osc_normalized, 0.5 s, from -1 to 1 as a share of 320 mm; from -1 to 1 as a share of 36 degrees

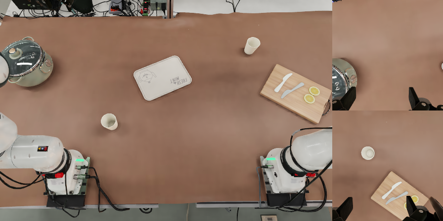R 602 -582 473, 3 -3 -100, 6 -100 3, 89. L 628 506 389, 2 4 -100, -20 -98 -4, 89. Camera -120 34 1040, 37 1 -93, 0 -100 -1

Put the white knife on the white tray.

[-0.113, -0.027, -0.256, 0.043, 0.011, -0.259, -0.78, 0.000, 0.000, 0.000, 0.000, 0.000, 0.000, -1.00]
